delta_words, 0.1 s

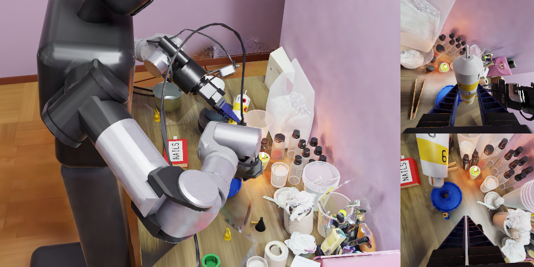R 117 987 901, 16 87 47, 98 -9 -16, 6. L 107 912 1053, 77 49 -41, 8 -71 -69, 40. Camera 1110, 0 67 74, 100 0 0

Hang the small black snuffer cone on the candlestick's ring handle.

R right 6 down 11 near 15 ccw 1 tipright 2 open 20 L up 6 tipaway 7 cw 4 tipright 5 close 40
